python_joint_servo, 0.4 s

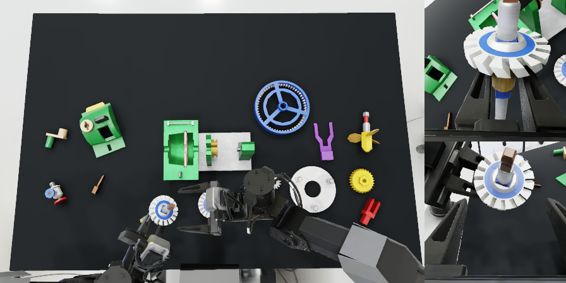R joints 53 95 -65 -19 35 -17, 262 69 234, -5 99 -16, 96 1 -28, 73. L joints -83 71 -27 -40 66 28, 252 123 213, 84 -29 -46, -47 -81 -36, 22. Camera 325 3 853, 14 0 -99, 0 -100 0
right.servo_j([0.923, 1.661, -1.126, -0.338, 0.604, -0.291])
right.gripper.move(0.073)
left.servo_j([-1.455, 1.236, -0.467, -0.704, 1.150, 0.485])
left.gripper.move(0.022)

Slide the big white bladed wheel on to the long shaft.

right.servo_j([0.909, 1.554, -0.897, -0.402, 0.423, -0.323])
right.gripper.move(0.072)
left.servo_j([-1.478, 1.239, -0.499, -0.618, 1.220, 0.328])
left.gripper.move(0.000)
